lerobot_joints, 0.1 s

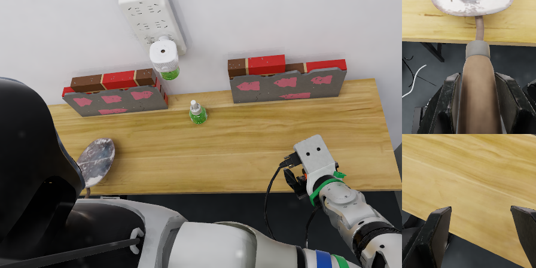R joints 15 -80 28 -9 61 -5 8, 219 -248 91, 64 35 -68, 47 -88 -1, 55. L joints 16 83 -70 -28 -56 -36 43, 85 237 73, 64 7 -76, 12 -99 1, 31. Camera -17 -189 717, 43 22 -88, 11 -97 -20
{"right_j1.pos": 14.7, "right_j2.pos": -79.9, "right_j3.pos": 27.5, "right_j4.pos": -8.8, "right_j5.pos": 60.9, "right_j6.pos": -4.7, "right_j7.pos": 8.4, "right_grip.pos": 69, "left_j1.pos": 16.2, "left_j2.pos": 83.2, "left_j3.pos": -69.7, "left_j4.pos": -27.5, "left_j5.pos": -56.2, "left_j6.pos": -36.5, "left_j7.pos": 43.1, "left_grip.pos": 39}

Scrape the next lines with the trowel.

{"right_j1.pos": 14.7, "right_j2.pos": -79.9, "right_j3.pos": 27.5, "right_j4.pos": -8.8, "right_j5.pos": 60.9, "right_j6.pos": -4.7, "right_j7.pos": 8.4, "right_grip.pos": 70, "left_j1.pos": 15.1, "left_j2.pos": 77.7, "left_j3.pos": -70.8, "left_j4.pos": -22.3, "left_j5.pos": -55.9, "left_j6.pos": -33.3, "left_j7.pos": 42.3, "left_grip.pos": 0}
